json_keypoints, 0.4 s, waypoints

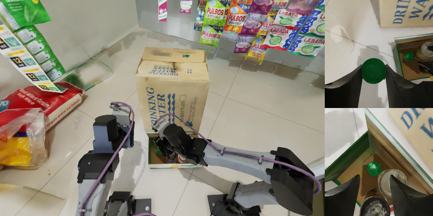R 246 64 117, 58 54 -61, 70 -72 3, 46. L 239 202 240, 82 -15 -56, -18 -98 -1, 33. Camera -81 65 797, 63 -1 -78, -5 -100 -2
{"right": {"points": [176.4, -1.1, 190.5, 223.0, 87.5, 116.5, 269.1, 39.9, 118.2]}, "left": {"points": [141.0, 219.5, 307.1, 234.0, 175.8, 239.5, 243.8, 228.1, 240.3]}}

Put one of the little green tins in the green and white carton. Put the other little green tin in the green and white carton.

{"right": {"points": [138.8, -62.4, 192.1, 227.5, 4.4, 135.6, 251.0, -58.2, 138.1]}, "left": {"points": [108.5, 130.5, 241.5, 196.7, 83.1, 172.0, 209.1, 124.3, 172.8]}}
